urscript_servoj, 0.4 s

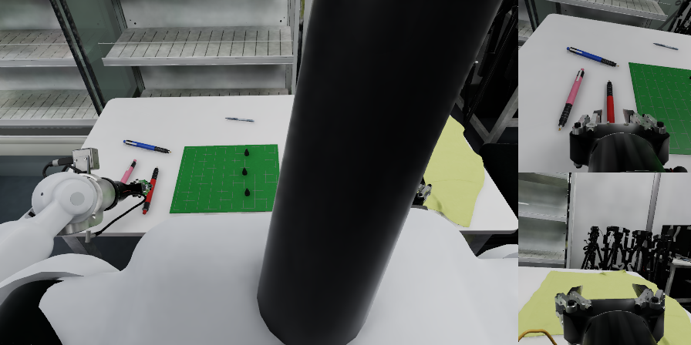R joints -98 85 28 136 -3 -19 17, 424 -268 142, 97 -22 -12, -20 -97 13, 88. L joints 77 -28 -34 -121 -90 37 -31, 486 334 48, 72 -11 -69, 0 -99 16, 38. Camera -102 29 688, 70 1 -71, -2 -100 -3
servoj([-1.7079, 1.4769, 0.4893, 2.3822, -0.0520, -0.3229, 0.2911]) # right
rq_move(0) # right
servoj([1.3509, -0.4848, -0.5930, -2.1045, -1.5692, 0.6487, -0.5423]) # left
rq_move(145) # left

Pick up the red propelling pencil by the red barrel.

servoj([1.2327, -0.4559, -0.3942, -2.0250, -1.5333, 0.5547, -0.5142]) # left
rq_move(173) # left
